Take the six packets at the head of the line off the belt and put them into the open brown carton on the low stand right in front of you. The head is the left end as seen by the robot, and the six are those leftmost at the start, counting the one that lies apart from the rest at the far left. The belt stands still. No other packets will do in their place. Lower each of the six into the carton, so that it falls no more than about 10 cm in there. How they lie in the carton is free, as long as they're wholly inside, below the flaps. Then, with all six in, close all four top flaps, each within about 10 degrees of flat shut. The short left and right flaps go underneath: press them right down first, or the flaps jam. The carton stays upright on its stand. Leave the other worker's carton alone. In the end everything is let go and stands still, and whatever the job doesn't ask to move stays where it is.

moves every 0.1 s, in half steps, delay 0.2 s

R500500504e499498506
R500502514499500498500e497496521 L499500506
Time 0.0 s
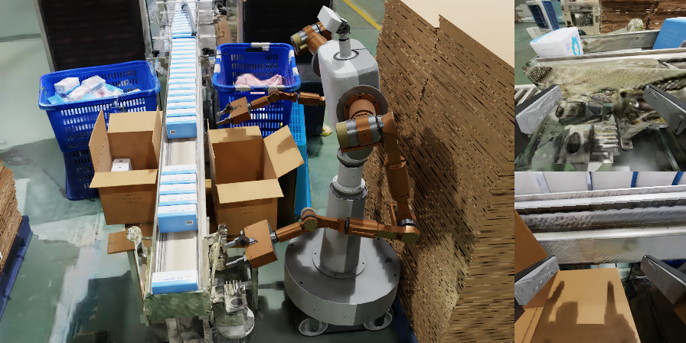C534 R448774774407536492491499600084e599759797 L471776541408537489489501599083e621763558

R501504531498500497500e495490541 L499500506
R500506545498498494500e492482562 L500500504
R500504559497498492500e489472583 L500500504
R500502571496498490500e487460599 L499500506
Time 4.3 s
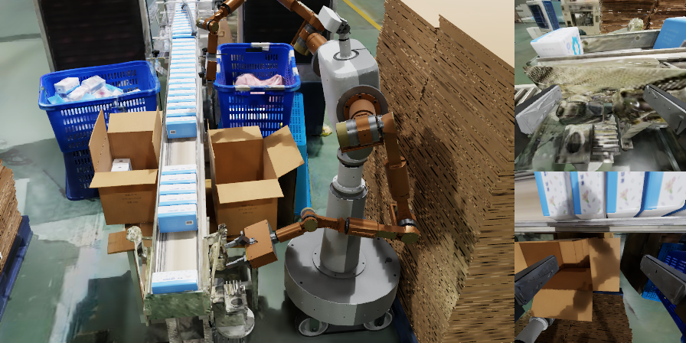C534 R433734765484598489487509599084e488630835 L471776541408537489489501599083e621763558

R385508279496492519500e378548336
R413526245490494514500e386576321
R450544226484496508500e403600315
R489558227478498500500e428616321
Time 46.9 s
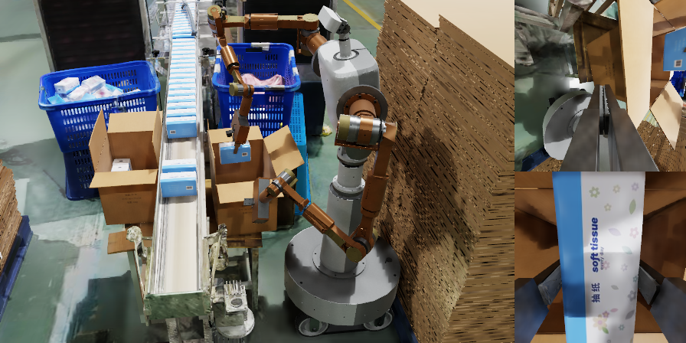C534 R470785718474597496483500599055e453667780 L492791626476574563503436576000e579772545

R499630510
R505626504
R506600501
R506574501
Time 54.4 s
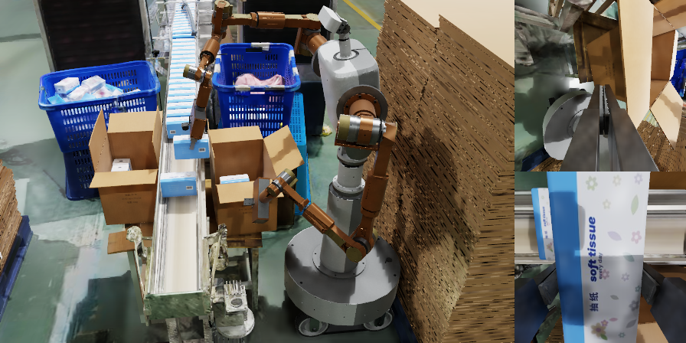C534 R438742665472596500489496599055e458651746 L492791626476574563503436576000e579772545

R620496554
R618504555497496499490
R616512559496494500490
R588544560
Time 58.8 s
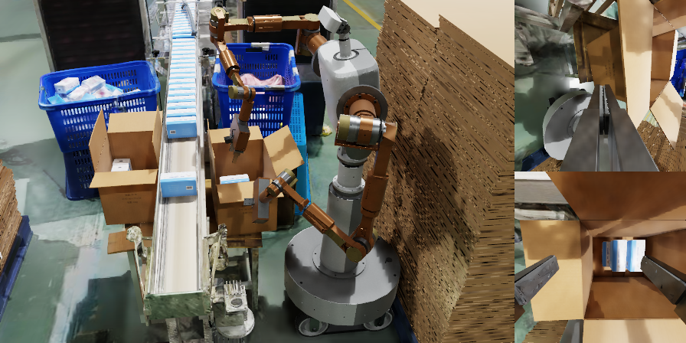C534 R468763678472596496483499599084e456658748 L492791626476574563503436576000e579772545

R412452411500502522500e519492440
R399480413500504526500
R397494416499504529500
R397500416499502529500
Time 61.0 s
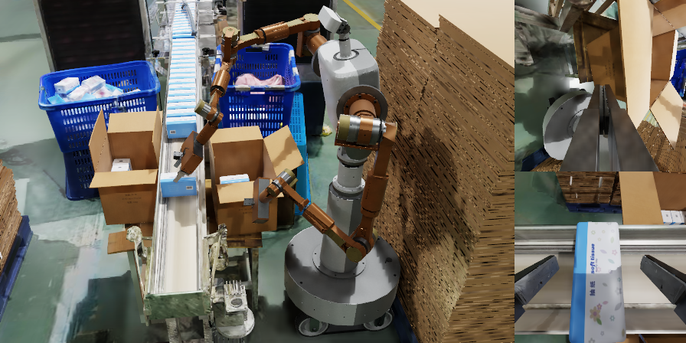C534 R418763637441581498489494599084e469671716 L492791626476574563503436576000e579772545

R501522502500500500460e499526503
R501506502500500500460e497516507
R500500500500500500460
R500500500500500500460
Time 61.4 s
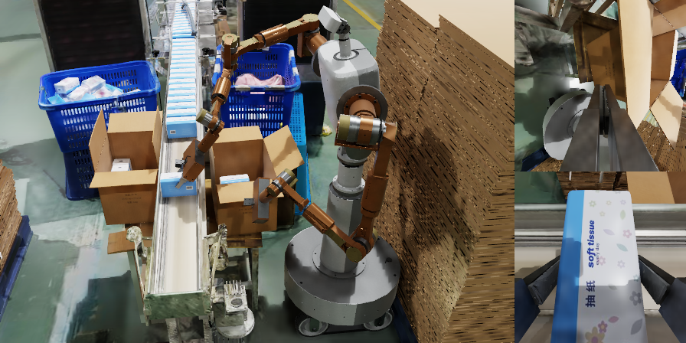C534 R418768637441581498489494599055e469676716 L492791626476574563503436576000e579772545

R500500500500500500460
R500500500500500500460
R499478498
R501458497
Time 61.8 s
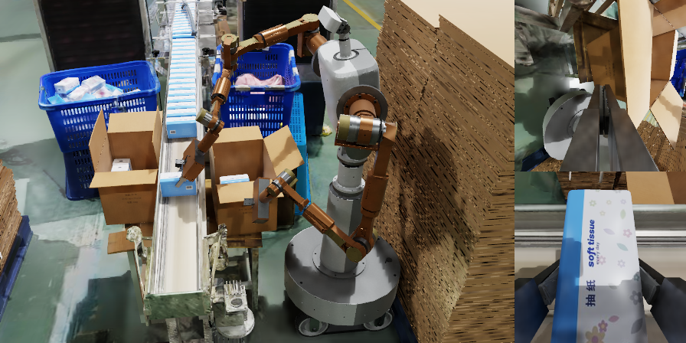C534 R418768637441581498489494599055e469675716 L492791626476574563503436576000e579772545

R501416494
R500384493
R497400492
R498434497
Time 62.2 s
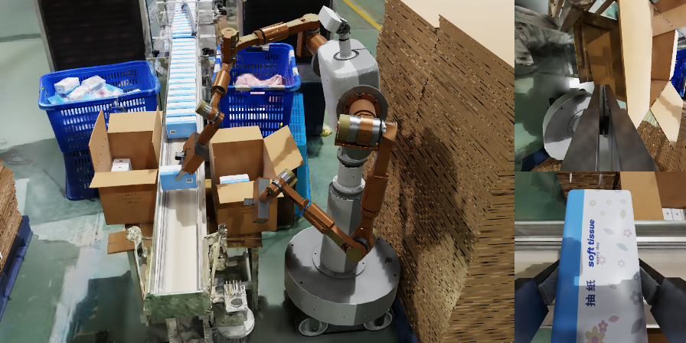C534 R419753636441581498489494599055e468669717 L492791626476574563503436576000e579772545

R499470498
R500492500
hold
Re496508505
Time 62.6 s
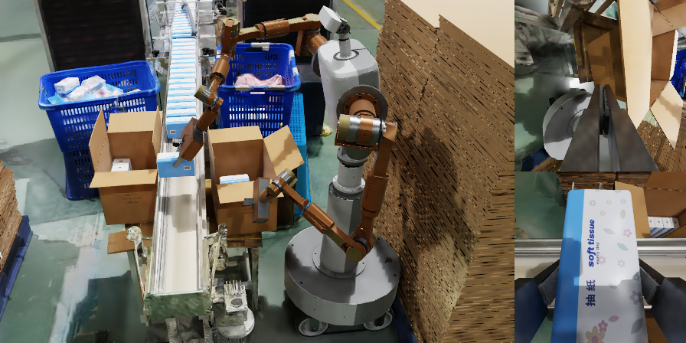C534 R418744636441581498489494599055e468662718 L492791626476574563503436576000e579772545

R515498512
R530498521
R564496544497498499490
R590492563
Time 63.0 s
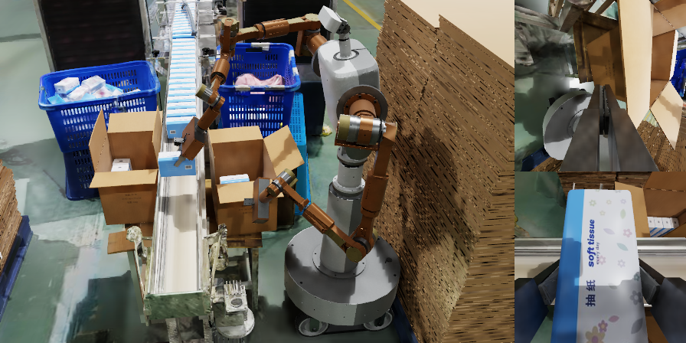C534 R422744638441581498489494599055e466661722 L492791626476574563503436576000e579772545

R603490576497496499490
R609490578
R610490579498496501490e492460536
R613490577e497462525
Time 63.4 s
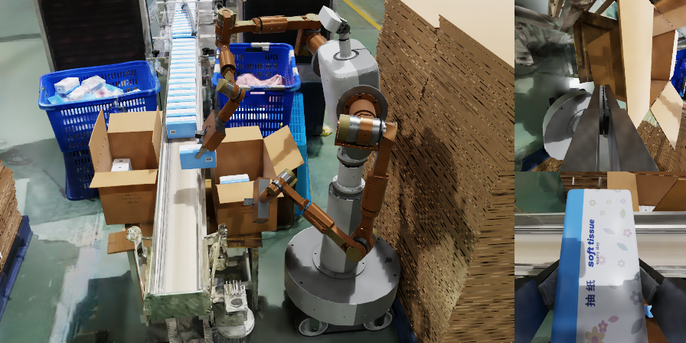C534 R443743653442581495487497599055e462655731 L492791626476574563503436576000e579772545

R612492578497496499490
R610494579496496498490
R591522587498496494490
R575548592501496490490
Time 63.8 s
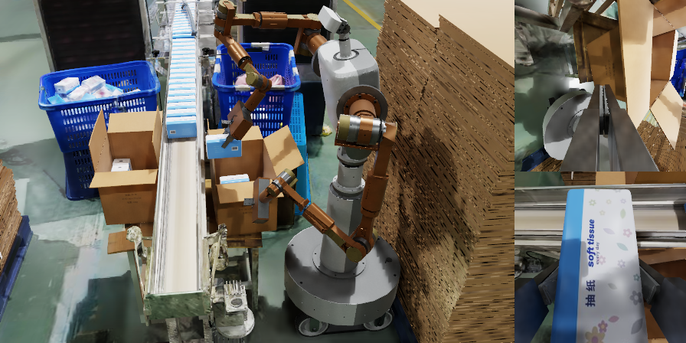C534 R464742668442581493486499599055e461650736 L492791626476574563503436576000e579772545

R535582589502498485490
R502604582501498483490
R484614579501500490490e474560564
R483616577e482560547
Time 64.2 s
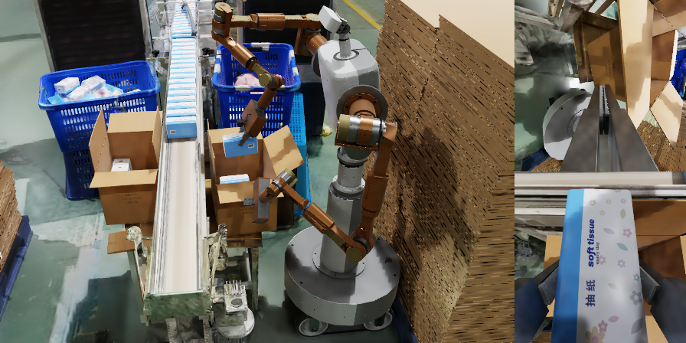C534 R475757688451587492484500599055e457657745 L492791626476574563503436576000e579772545

R481614574497500507490
R479614575497500514490
R486618564498500515490
R490622551497500514490
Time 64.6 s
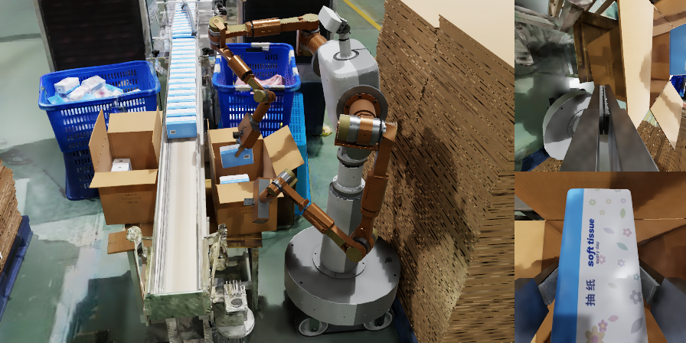C534 R471781705448585491483500599055e454673753 L492791626476574563503436576000e579772545

R497600525498498508490
R504578507
R504556495
R502542496
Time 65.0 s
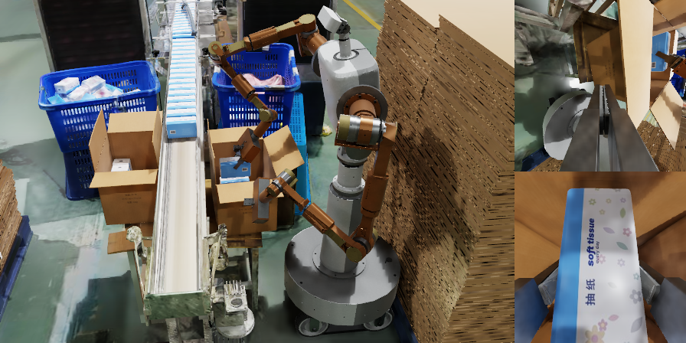C534 R469802712442581490483500599055e455691755 L492791626476574563503436576000e579772545

R503522498499500498515
R502506496499500498515e502500492
R500498496500500500509e502496492
R500498496
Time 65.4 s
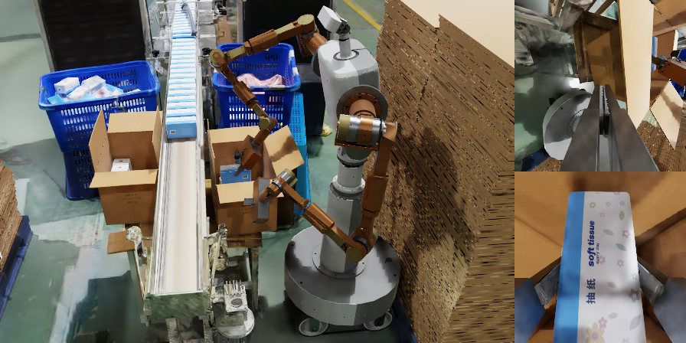C534 R470808712443581490483500599070e457696755 L492791626476574563503436576000e579772545

hold
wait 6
R502486499500500493500
R502474499502502485500
R499446506506502465500
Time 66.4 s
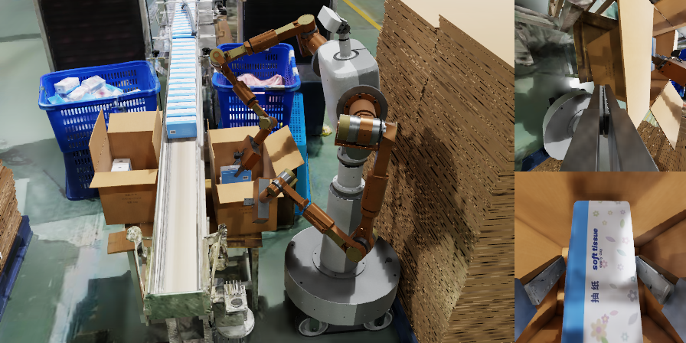C534 R470807711444583490483500598069e455690756 L492791626476574563503436576000e579772545

R502426511507500448500
R498416523507502441500
R503422534510504437500
R497428552505502437500
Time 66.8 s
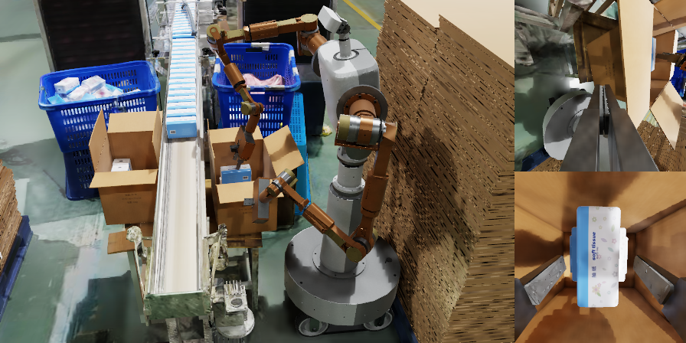C534 R473795714477597496481499598069e453671769 L492791626476574563503436576000e579772545

R498434568502498440500
R489458597492492458485
R485478614480488472485
R480498629477486486482
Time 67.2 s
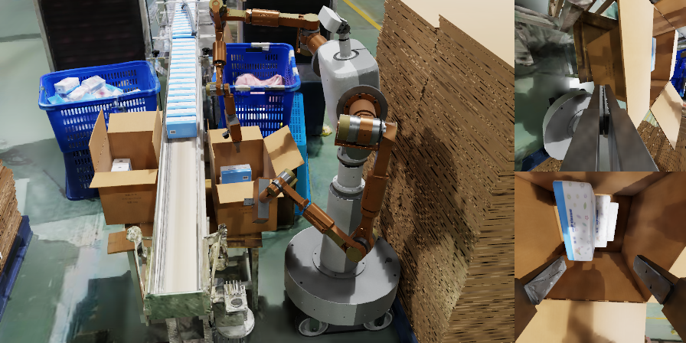C534 R472782728517598497476507597059e457658796 L492791626476574563503436576000e579772545

R477506624473484496486
R476510627471484499483
R476512627472484501486
R478512628474484500482
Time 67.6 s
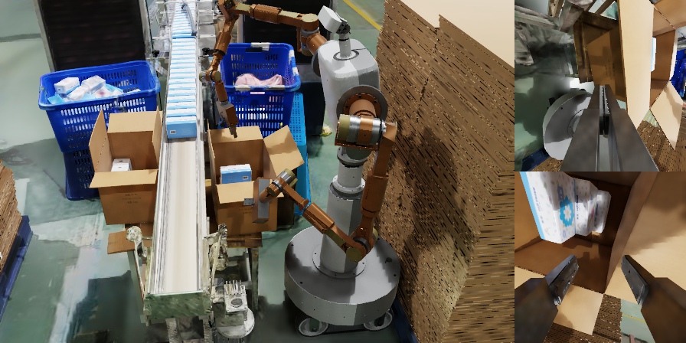C534 R468782754526595482462527589035e471660827 L492791626476574563503436576000e579772545

R478512626473484498486
R478514626473484498485
R479514627473484498488
R485526602480488499489
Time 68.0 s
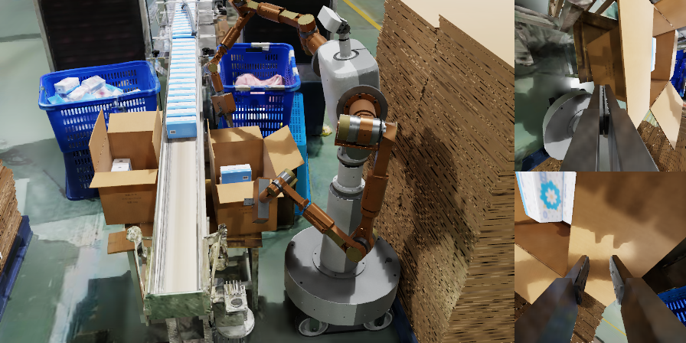C534 R463785780529589466450545574011e485663846 L492791626476574563503436576000e579772545

R490538577486494500494
R495538544493498500500
R500536522
R502520506
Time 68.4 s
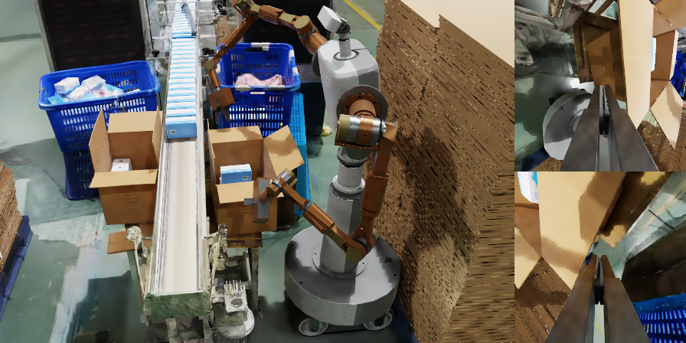C534 R460791798532585458446552566000e490667850 L492791626476574563503436576000e579772545

R503506501
hold
hold
R505514492 L496512509
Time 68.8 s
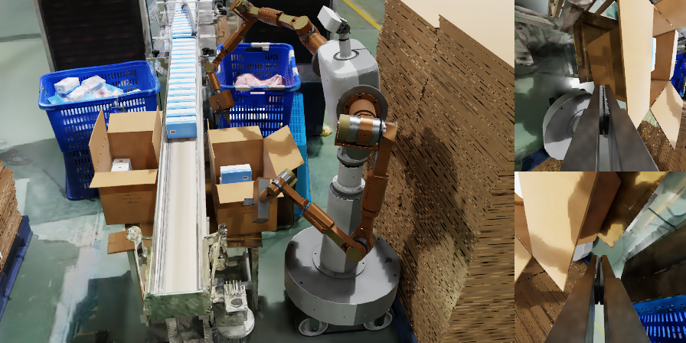C534 R461793797533585458446553565000e489671849 L492791626476574563503436576000e579772546

R509530485 L493524519
R517550475501498497500 L488538534
R524564468 L485550543
R522536467 L487520546e475502516
R516504473 L489486543e464502511
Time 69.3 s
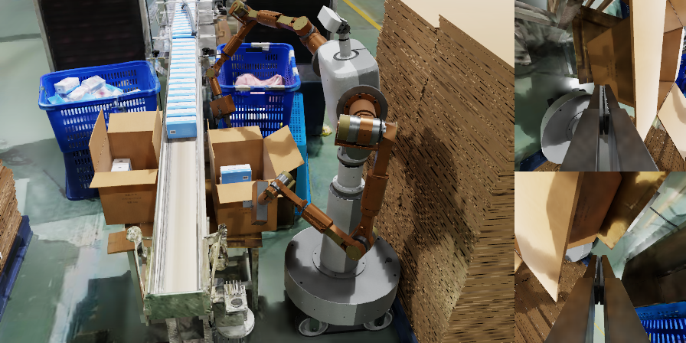C534 R463801794533585458446553565000e487673848 L491798631477574563503436577000e578772548

R507464474 L490454540
R503436472 L492438536
R503414465 L491422546500502500500
R505406456502502503500 L491412553e414494533
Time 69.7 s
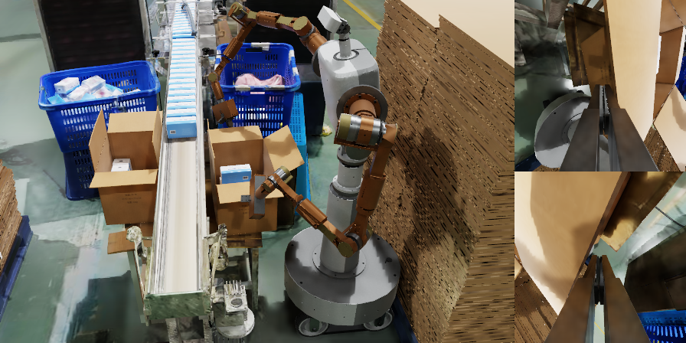C534 R466800788533585459446553565000e487673847 L489795639477575562503437577000e571772553

R508412438506506506500 L487416565496502498500e400488540
R509422428510508505500 L486424571492502498500
R511438417513510506500 L483436582490500499500
R510450408515514509500 L484450591491500496500e393464566
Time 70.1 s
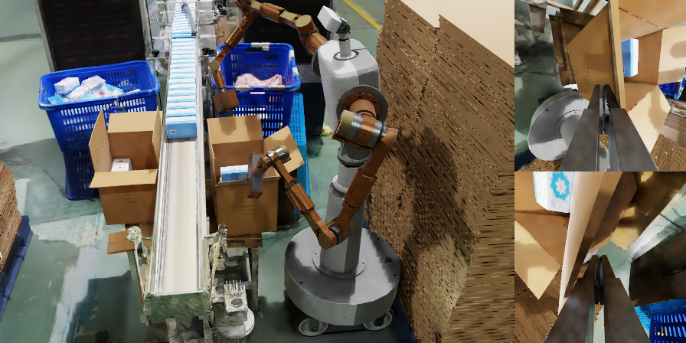C534 R467782777531587460448550569000e490663849 L487778651479576561502438578000e555771562

R514466399519516511500 L484472598490502495500e395458555
R514480396521516510500 L479490597488502496500
R517504397521516510500 L482514595488500496500
R516524399521516510500 L487532594488500496500e444462550
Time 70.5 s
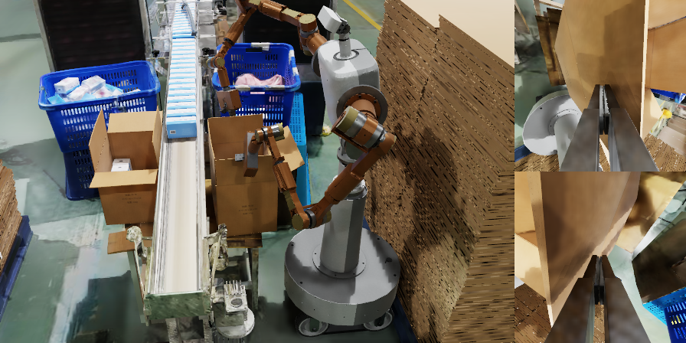C534 R471773755520594471457535583000e481658840 L484771672483582554500445584000e534763577

R516548409520514509500 L490556580491500496500e449466528
R513566420517512508500e417526366 L486568564489502498500
R510566446510506505500e444530401 L491564541493500497500
R507556467 L498554527e483490492
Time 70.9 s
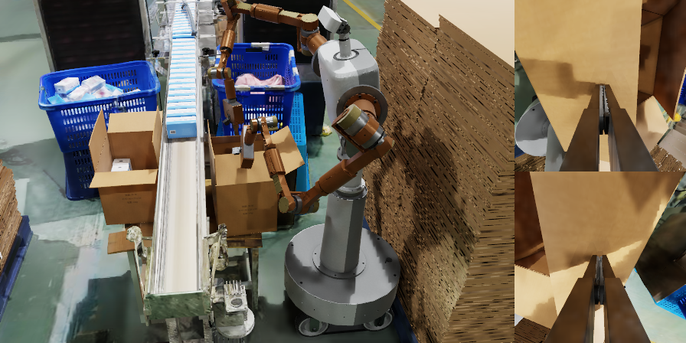C534 R473780739511598482466521592000e467660822 L481779688485586548499451587000e526757586

R504542483 L499540513e472488475
R505534492 L497532499
R501526494 L497524502
R502524496 L499524503e476488482
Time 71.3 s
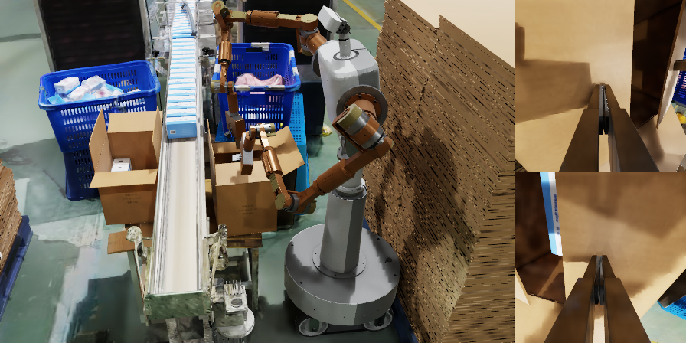C534 R474791732509598485467517593000e459667809 L481790693486587546498453588000e522755586

R502514499 L500512500e474488481
R503504501 L496502498
R500488500 L498482494
R500474500 L501464487
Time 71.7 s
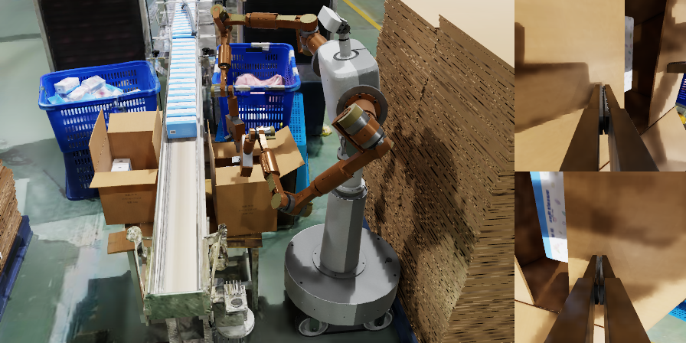C534 R474794731509598485467517593000e459669807 L480793694486587547498453588000e519754583

R488446493501502502500 L527460464516502499500e499512432
R479422485 L549464443531502497500e529536382
R463408472500506504500 L573484413546502494500
R451402465502508506500 L594494402558504494500
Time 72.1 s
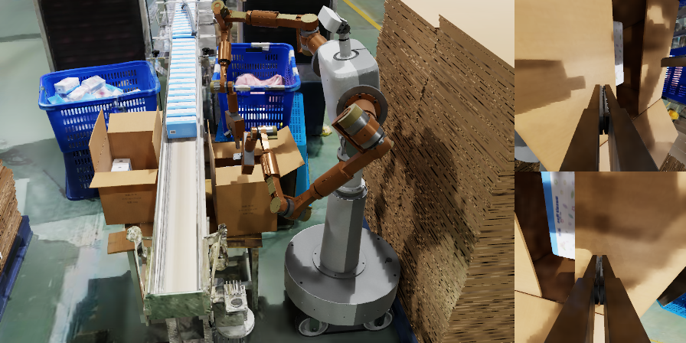C534 R472784730509599486467516593000e459663808 L485785687487582556499443582000e525757570

R446400461503508505500 L605506397557504492500
R446402461503510505500 L609504404556504491500
R428420461503510508500 L621516449540502491500e660504398
R410438463503512508500 L628528489525500494500e651508461
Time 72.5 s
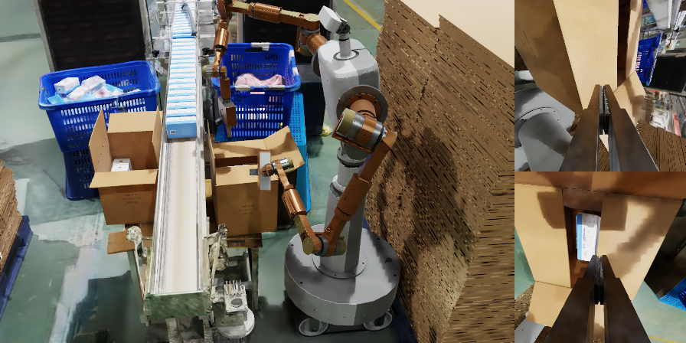C534 R462764723504599488473513595000e460652805 L506783669493550586500414551000e551766540

R407466469504512507500 L628530530514500496500
R410486474504512507500 L616534544
R437496483503508505500 L584522539
R461500491502506503500 L554514525
